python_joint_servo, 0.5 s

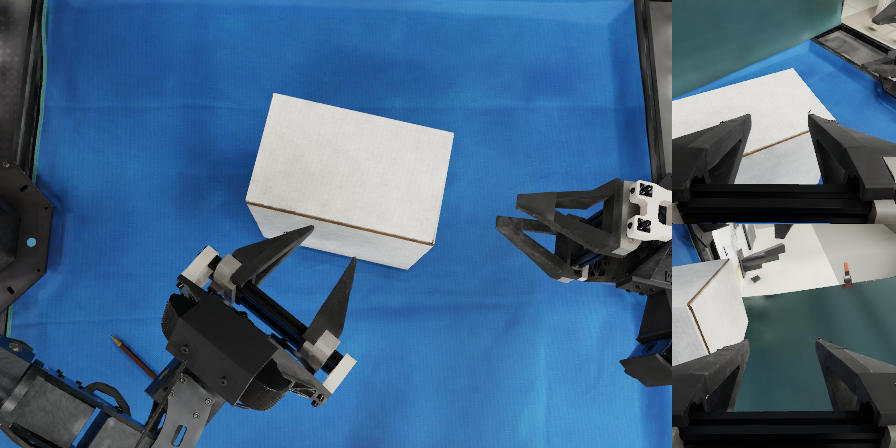R joints 29 -33 71 54 -54 -123, -11 -154 271, 21 98 2, 12 -5 99, 50. L joints -33 10 13 -101 -81 68, -51 24 286, 77 -60 -24, -61 -79 1, 42. Camera -129 24 789, 20 -2 -98, 1 -100 2
right.servo_j([0.505, -0.581, 1.233, 0.939, -0.936, -2.142])
right.gripper.move(0.050)
left.servo_j([-0.572, 0.166, 0.234, -1.763, -1.409, 1.183])
left.gripper.move(0.042)

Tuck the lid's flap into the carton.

right.servo_j([0.505, -0.583, 1.223, 0.952, -0.923, -2.163])
left.servo_j([-0.594, 0.149, 0.220, -1.776, -1.435, 1.210])
left.gripper.move(0.050)
